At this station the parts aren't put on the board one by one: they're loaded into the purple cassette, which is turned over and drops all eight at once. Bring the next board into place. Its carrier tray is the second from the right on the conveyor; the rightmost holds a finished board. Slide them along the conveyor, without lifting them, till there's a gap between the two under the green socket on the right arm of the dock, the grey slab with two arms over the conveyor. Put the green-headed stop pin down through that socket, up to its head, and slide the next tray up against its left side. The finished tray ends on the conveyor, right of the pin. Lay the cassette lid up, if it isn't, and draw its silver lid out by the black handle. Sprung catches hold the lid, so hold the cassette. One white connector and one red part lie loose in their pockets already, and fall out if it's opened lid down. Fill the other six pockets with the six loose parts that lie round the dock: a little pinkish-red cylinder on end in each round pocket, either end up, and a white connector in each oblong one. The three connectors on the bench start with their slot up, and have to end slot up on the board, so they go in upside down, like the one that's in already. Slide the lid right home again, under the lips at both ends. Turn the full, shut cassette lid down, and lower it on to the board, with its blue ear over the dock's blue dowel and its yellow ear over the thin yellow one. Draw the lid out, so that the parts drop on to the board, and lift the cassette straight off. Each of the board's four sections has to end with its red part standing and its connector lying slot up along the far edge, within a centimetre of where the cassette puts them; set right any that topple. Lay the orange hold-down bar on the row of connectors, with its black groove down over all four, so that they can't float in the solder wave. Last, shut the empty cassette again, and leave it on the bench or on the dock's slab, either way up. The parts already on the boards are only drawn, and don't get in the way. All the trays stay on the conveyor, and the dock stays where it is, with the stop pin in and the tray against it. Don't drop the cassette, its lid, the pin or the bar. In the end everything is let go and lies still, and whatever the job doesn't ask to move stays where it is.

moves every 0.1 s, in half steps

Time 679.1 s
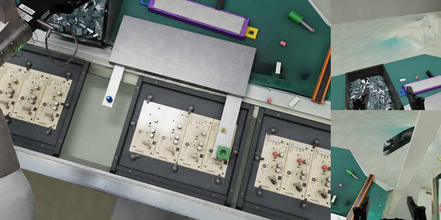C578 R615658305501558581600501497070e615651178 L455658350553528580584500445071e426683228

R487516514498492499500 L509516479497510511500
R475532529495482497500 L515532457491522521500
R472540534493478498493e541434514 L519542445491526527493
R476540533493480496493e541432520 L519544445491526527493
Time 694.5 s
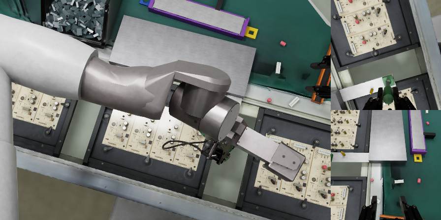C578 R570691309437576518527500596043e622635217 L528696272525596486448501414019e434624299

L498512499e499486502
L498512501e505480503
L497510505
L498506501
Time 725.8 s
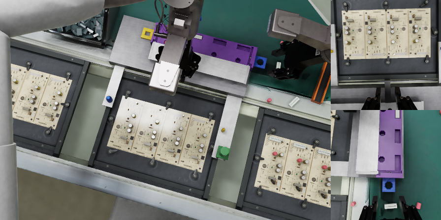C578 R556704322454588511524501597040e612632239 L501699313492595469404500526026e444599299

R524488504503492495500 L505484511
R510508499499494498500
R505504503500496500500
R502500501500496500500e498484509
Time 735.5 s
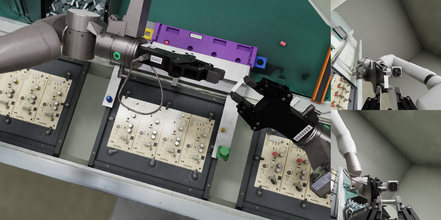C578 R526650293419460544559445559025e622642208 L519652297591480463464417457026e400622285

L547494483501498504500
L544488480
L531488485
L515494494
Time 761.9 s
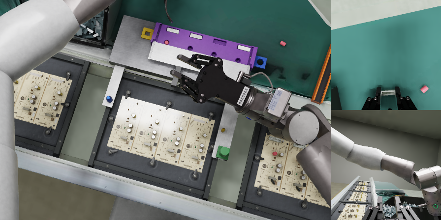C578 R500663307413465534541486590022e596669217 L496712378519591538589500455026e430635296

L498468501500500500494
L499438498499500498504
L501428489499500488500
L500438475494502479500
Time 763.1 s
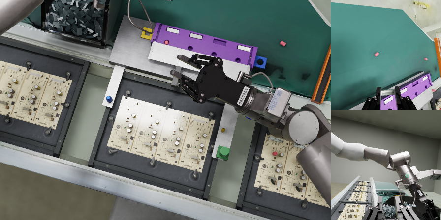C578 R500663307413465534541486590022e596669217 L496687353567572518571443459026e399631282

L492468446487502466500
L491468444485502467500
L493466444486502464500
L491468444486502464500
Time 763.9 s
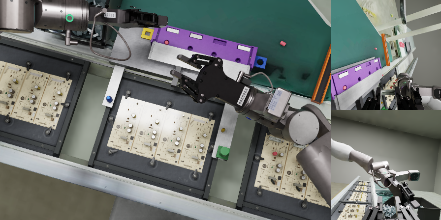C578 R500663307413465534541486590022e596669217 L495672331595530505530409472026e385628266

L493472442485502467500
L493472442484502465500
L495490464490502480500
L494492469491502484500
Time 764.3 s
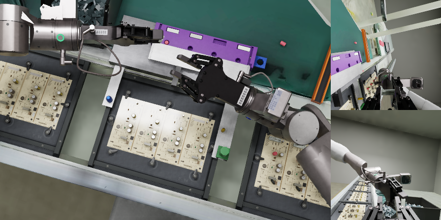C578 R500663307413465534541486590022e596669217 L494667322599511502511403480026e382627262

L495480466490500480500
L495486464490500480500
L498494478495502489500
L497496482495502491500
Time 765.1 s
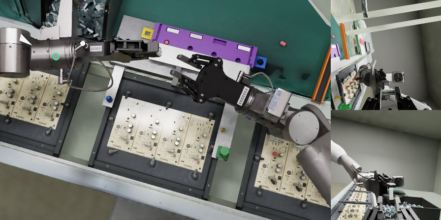C578 R500663307413465534541486590022e596669217 L493662313600492501492401487026e380627259

L499496488496500493500
L501494487496500493500
L499496488496500493500
L498498492
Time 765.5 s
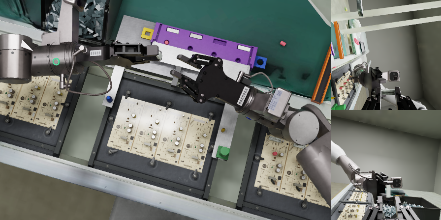C578 R500663307413465534541486590022e596669217 L494661311599487501487401490026e380627259

L499502496
hold
hold
R477490508
R457480518
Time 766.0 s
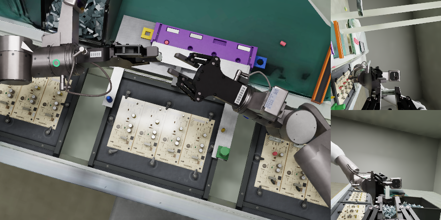C578 R497662308413465535541487590022e595670218 L494661311599487501487401490026e380627258

R459478515
R472484512
R487496506
R495500503
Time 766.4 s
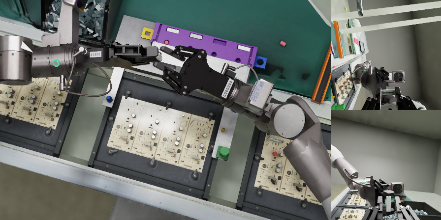C578 R492659310413464534541486590022e592671221 L493661311599486501487401490026e380627258

R501502502499500498494
R501502502500500500494
R501500502500500500488
R501500502500500500490
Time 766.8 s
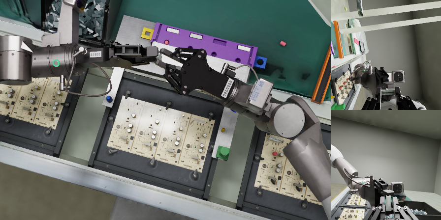C578 R492660310413465534541486590011e592671221 L493661311599486501487401490026e380627258

R500500500500500500492
R501500502500500500495
R501500502500500500495
R501500502500500500495
R501500502500500500495
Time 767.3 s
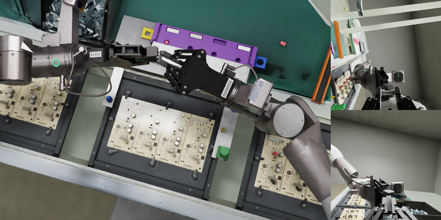C578 R492660310413465534541486590007e592671221 L493661311599486501487401490026e380627258

R501500502500500500504 L500500500500500500516
L500500500500500500516
L500500500500500500512
hold
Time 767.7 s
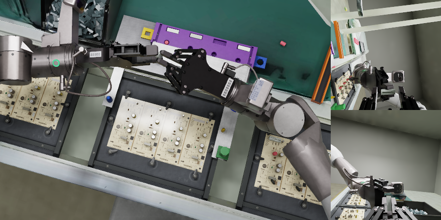C578 R492660310413465534541486590007e592671221 L493661311599486501487401490040e380627258

hold
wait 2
L469504500
L440508499
L443514505
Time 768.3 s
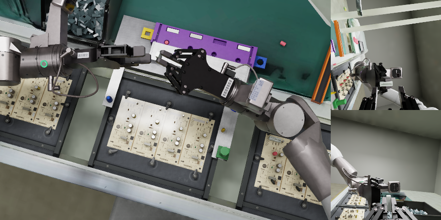C578 R492660310413465534541486590007e593670221 L487661311599486501486402490040e379625257

R524514498497500490500 L474508503
R547528496493500483500 L494504500
R546532509489500474500 L500502500
R532530518487500468500
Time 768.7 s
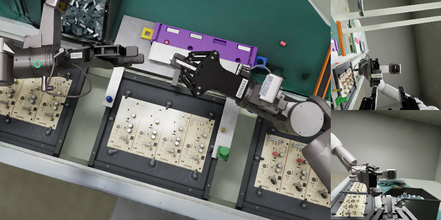C578 R499666311409479536539487591007e599666219 L485662311599486501486401490040e378624256

R525524522487498466500
R524526520487498466500
R524524520489498466500
R525526522488500464500
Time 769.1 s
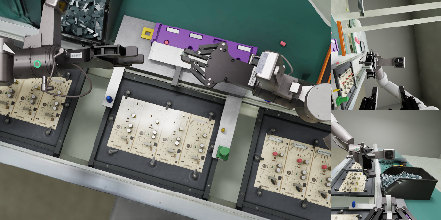C578 R503671315407502536535488593007e605660222 L485662311599486501487401490040e378624256

R525526522486500464500
R525524522487498466500e509476525
R525524522487498466500e503476528
R526522526487500466500
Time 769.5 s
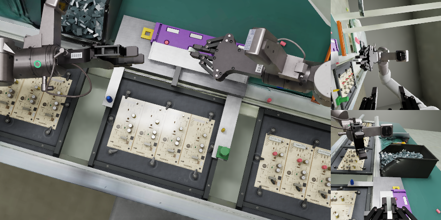C578 R509679320412533533532491594007e607654228 L485662311599486501487401490040e378624256

R526524526487498466500
R524524527487498466500
R524526527487500466500
R523524525489498466500
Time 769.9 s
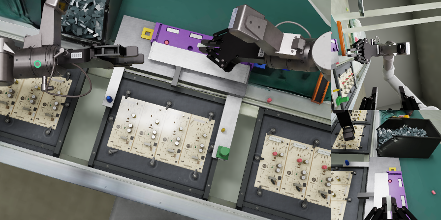C578 R514685324422557528529494595007e606648236 L485662311599486501487401490040e378624256

R525526524487498466500
R526524526487500466500
R524524527486500464500
R524526527486498464500
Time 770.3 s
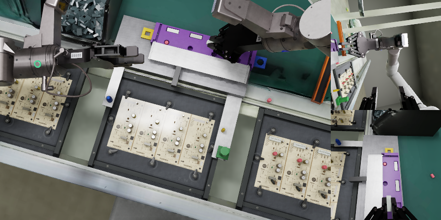C578 R519692329439576520527497596007e602640246 L485662311599486501487401490040e378624256

R513512519492498479500
R513510517493500483500
R516518514492500479500
R514516515492500479500
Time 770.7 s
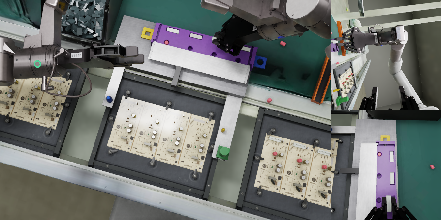C578 R522695332450585515527499596007e597635252 L485662311599486501487401490040e378624256

R509508510494500487500
R506510507498500492500
R505514505498500494500
R505516503497500495500
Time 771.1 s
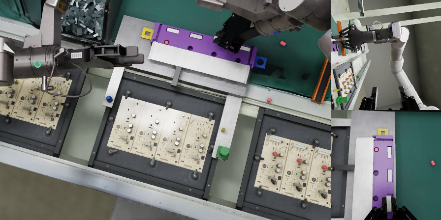C578 R523697333455588513527500596007e594633255 L485662311599486501487401490040e378624256

R505512503497500495500
R503512505498500494500
R503512503498500494500
R502508501
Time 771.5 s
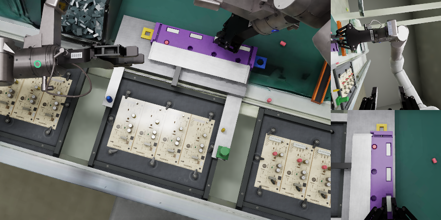C578 R524699334458590511527500596007e592633257 L485662311599486501487401490040e378624256

hold
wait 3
R500506500
R501512502
R498510501
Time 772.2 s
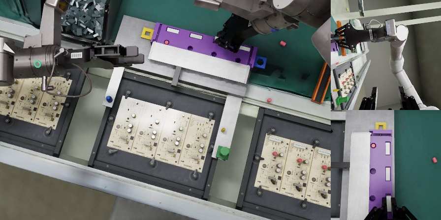C578 R524700334458590511527500596007e592633257 L485662311599486501487401490040e378624256

R499512498
R500512500
R500510500
R500506500
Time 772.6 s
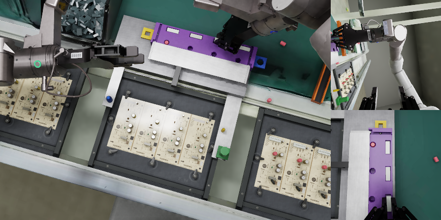C578 R524702334458590511527500596007e591634257 L485662311599486501487401490040e378624256

hold
hold
hold
hold
hold
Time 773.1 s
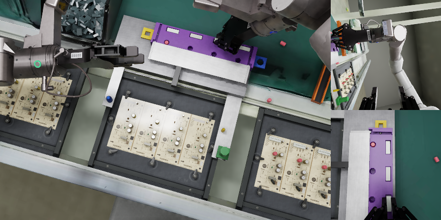C578 R524702334458590511527500596007e591634257 L485662311599486501487401490040e379624257

R500498500500500500514 L508512514509506512500
R500496500500500500512 L516522531521512523500
R500496500500500500510 L521516546525514524500
L521514548525514524500
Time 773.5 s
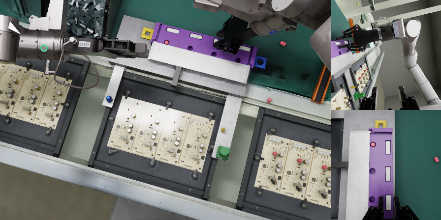C578 R524702334458590511527500596018e591634257 L487667315600501493499402481040e381627260

R505468495 L523516546525514524500
R510440489499504498500 L523516546525512522500
R505450497 L514504529514506513500
R511474487502506499500 L514506529514508513495
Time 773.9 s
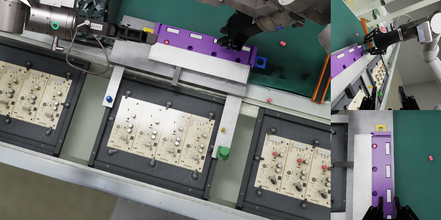C578 R526695333460591512529500596019e595631256 L491672323597520485514407465040e387631268

R524490473498512501500 L516518535520512522495
R531492467498514501500 L524516543523514523495
R531494467499514498500e539498469 L524516545523514525500
R528496466499514498500e537498469 L524518543523514525500
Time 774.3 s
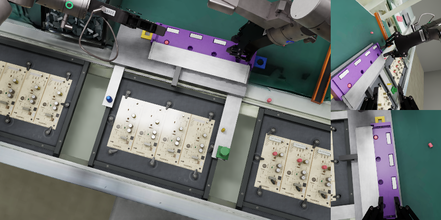C578 R531693327462591516539500592019e602632250 L495677330589540480526418449035e394632276

R530496465499514498500 L523516541523514525500
R528498466498514499500 L523518541523514523500
R528500466498514499500 L523518541523514523500
R528504466498514499500 L523520539521514525500
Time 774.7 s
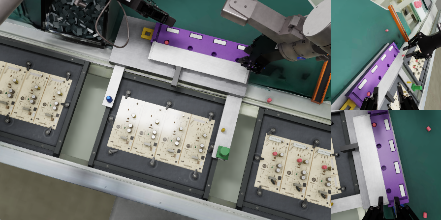C578 R538693320466592519548500588019e608633244 L498683339578559480534433434035e403630285

R528506466498514499500 L525520539521514525500
R526508466498514499500 L525520539521516525494e555466543
R526510466500512500500 L523522539521516525494e556462539
R526514466500512500500e523506463 L520522542524514527495
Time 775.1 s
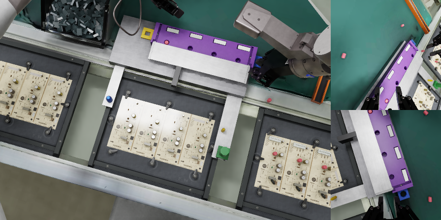C578 R543695314468592522556500583019e612636237 L502688347563576483537451421030e414625293

R528516464498514499500e522504465 L522522542524514527500
R528518466497514497500 L523522539524516527500
R524518467498514499500 L525522539521516525500
R524520467498512499500 L523524539521514525500
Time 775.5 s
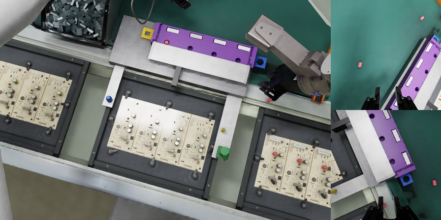C578 R549698308472593524565500576019e616638230 L506693355546589491536473411029e426621298

R526520466498512499500e520496466 L521524540522514527500
R527522468498512499500 L521524540524516527495
R525524471498512499500 L523524539523516525495
R515530477498508501500 L520526536521514525500
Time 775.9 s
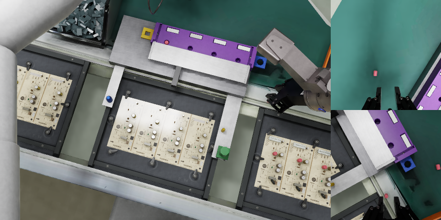C578 R554703303475594525571500571019e618638224 L510698363527596503529494404024e440618300

R509532485 L519524532518512522500
R502524491 L514516523512508515500
R503512495e505484503 L508518514507504511500
R502504499e506478507 L503520510506504507500
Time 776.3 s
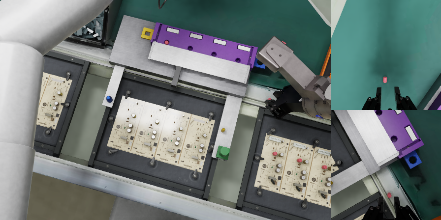C578 R554707301474594524571501570019e619638222 L512702368518598510524505403024e450618301

R507498502 L503522505503504505500
R503498503 L501522504
L504518501501502504500
Re505478509 L502518501
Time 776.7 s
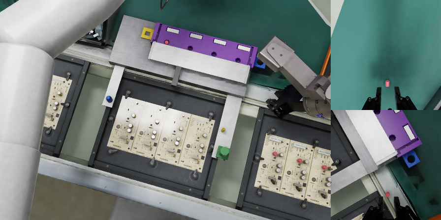C578 R554707301475594524571501570019e620636223 L513705369515598512522508403024e453620300

Re505474509 L504518501503502503500
R507496502 L501518502
R505498503 L501512498
L499506498
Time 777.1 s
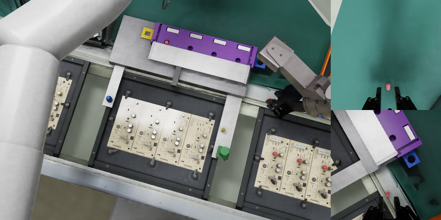C578 R554707302475594525571501570019e620633224 L513707370514598513522510403024e454621300

Re502488506 L499504498
Re502488506 L499504498
R503496503 L501504496
R502498501 L501504496
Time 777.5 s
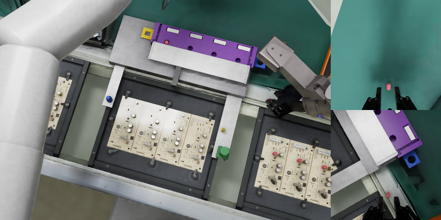C578 R554707302475594525571501570019e621632224 L513707370514598513522510403024e454621300

L501504496
L499504498
L499504498
L499504496
L501504496
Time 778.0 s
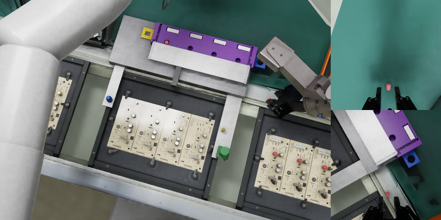C578 R554707302475594525571501570019e621632224 L513707370514598513522510403024e455621300

L499504496
L498504499
L499504498
L499512498500502500500
L501518498
L501522498498504501500
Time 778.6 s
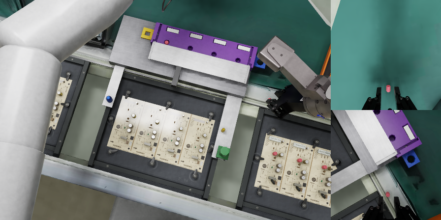C578 R554707302475594525571501570019e621632224 L514708370514598513520510403024e455622300

L502518499
L502518499
L502518499
L501518498
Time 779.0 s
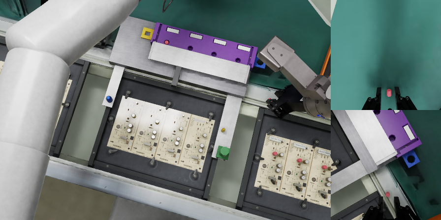C578 R554707302475594525571501570019e621632224 L514711371514598513520510402024e458624299

L501514496
L501508496
L501504498
hold
